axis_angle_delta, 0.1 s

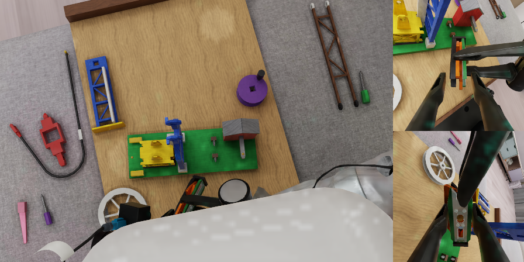R 182 22 114, 37 81 -45, 58 17 80, 24. L 166 44 125, 49 -58 -65, -37 -81 45, 28. Camera 163 17 781, 19 -4 -98, -20 -98 0

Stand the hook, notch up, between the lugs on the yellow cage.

right gripper: 0.0
left position: 0.1 -0.1 -0.1; rotation: -0.50 -0.67 -0.55 0.1; gripper: 2.9
